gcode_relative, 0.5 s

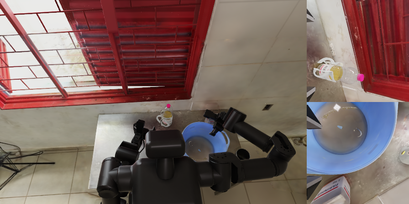R 371 -375 220, 14 16 -98, 88 -48 5, 85. L 408 78 263, 84 -31 -44, -34 -94 1, 107. Camera -173 47 1392, 56 -2 -83, -5 -100 -1

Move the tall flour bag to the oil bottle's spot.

T1 G91 G1 X50.5 Y-35.9 Z5.4 A-6.5 B-2.8 C11.0 S84.6
T2 G91 G1 X21.0 Y-68.1 Z-10.4 A-0.8 B-2.3 C-2.1 S106.6
